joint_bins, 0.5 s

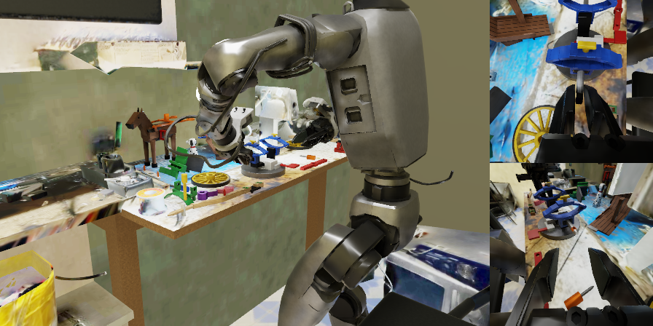R joints -37 -64 88 15 57 -52 27, 208 -101 53, 32 90 -31, 94 -34 -1, 37. L joints -41 83 -64 -14 -41 3 -30, 215 110 46, 14 -69 -71, -98 -18 -2, 10. Camera -363 749 302, 64 -71 -29, -74 -67 0

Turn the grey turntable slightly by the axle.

128 128 128 128 128 128 128 116 139 137 128 108 118 134 157 30
